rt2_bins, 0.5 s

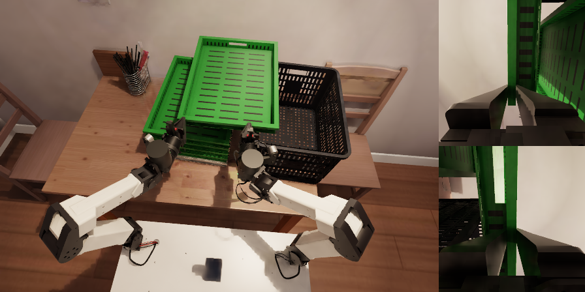R 344 -83 332, 100 -1 1, -1 1 100, 11. L 349 140 330, 98 -20 1, 1 -1 -100, 11. Camera -177 -16 1004, 54 3 -84, 8 -100 2

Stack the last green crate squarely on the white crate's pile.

0 135 186 122 127 128 124 255 139 184 123 129 127 122 255
